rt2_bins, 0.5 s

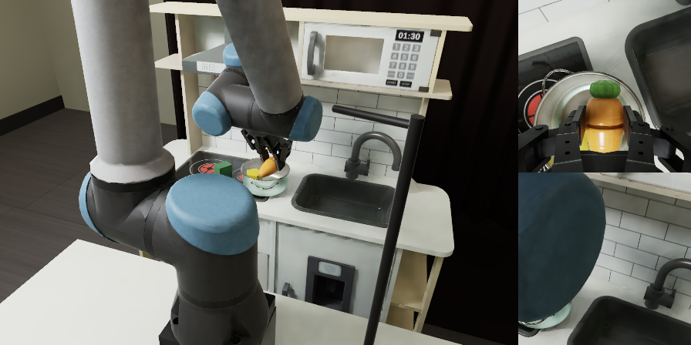R 421 58 77, 33 -12 -94, -33 -94 0, 35. Camera -379 -203 520, 82 30 -49, 35 -94 1

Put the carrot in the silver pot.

0 128 128 124 128 128 128 255
